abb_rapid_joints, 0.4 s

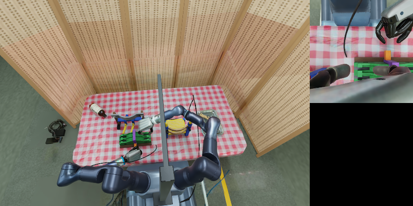R joints 66 -90 68 -74 121 51 120, 322 76 218, -36 -1 -93, -2 100 0, 38, tips -11 90 122, -27 121 149, -30 76 98, -43 78 82, -58 81 72. L joints -14 -76 -6 -98 -45 -47 -104, 252 170 92, 64 2 -76, 4 -100 0, 38, tips -2 89 122, 15 119 148, 17 78 90, 32 83 76, 51 85 69. Camera -151 23 1282, 56 -2 -83, -7 -100 -2
T_ROB_R: MoveAbsJ [65.9,-90.1,68.1,-74.3,121.4,50.8,119.6], vmax, fine, tool0;
T_ROB_R: g_MoveTo 38.2;
T_ROB_R: Set_thumb [-11.4,89.6,122.4];
T_ROB_R: Set_index [-27.2,121.2,148.9];
T_ROB_R: Set_middle [-29.7,76.4,97.7];
T_ROB_R: Set_ring [-42.9,78.3,81.5];
T_ROB_R: Set_little [-58.5,81.2,72.2];
T_ROB_L: MoveAbsJ [-13.8,-76.1,-5.6,-98.0,-44.9,-47.2,-103.9], vmax, fine, tool0;
T_ROB_L: g_MoveTo 37.8;
T_ROB_L: Set_thumb [-2.4,88.8,121.7];
T_ROB_L: Set_index [15.2,118.7,148.4];
T_ROB_L: Set_middle [16.8,78.3,90.4];
T_ROB_L: Set_ring [31.8,83.4,75.9];
T_ROB_L: Set_little [50.5,85.5,68.5];

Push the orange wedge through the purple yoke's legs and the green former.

T_ROB_R: g_MoveTo 44.2;
T_ROB_R: Set_thumb [-11.4,89.6,122.3];
T_ROB_R: Set_little [-58.4,81.2,72.0];
T_ROB_L: MoveAbsJ [-11.7,-73.7,-4.9,-101.7,-44.3,-46.7,-102.0], vmax, fine, tool0;
T_ROB_L: g_MoveTo 43.5;
T_ROB_L: Set_thumb [-2.5,88.9,121.6];
T_ROB_L: Set_index [15.2,118.6,148.4];
